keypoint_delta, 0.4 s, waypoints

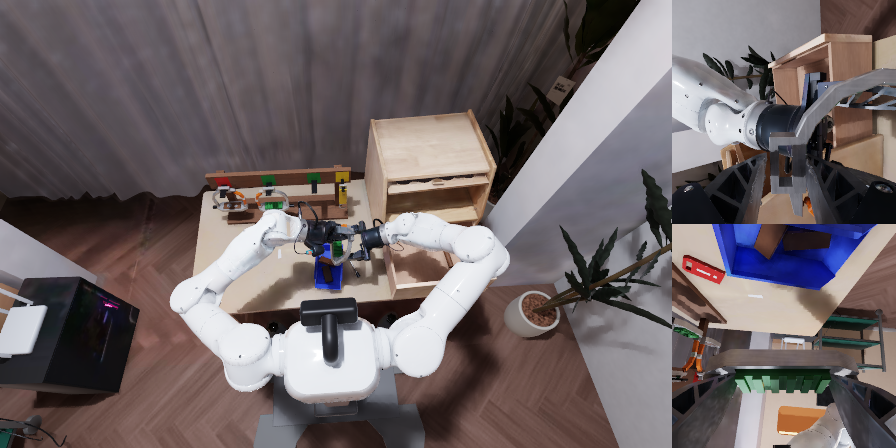R 5 1113 546, -89 45 -3, 8 9 -99, 72. L 28 1014 543, 91 40 11, -40 91 6, 26. Camera 1333, -1 87 50, 100 1 0

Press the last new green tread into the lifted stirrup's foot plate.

R499499500499498513502501484 L501499499511475498489522501
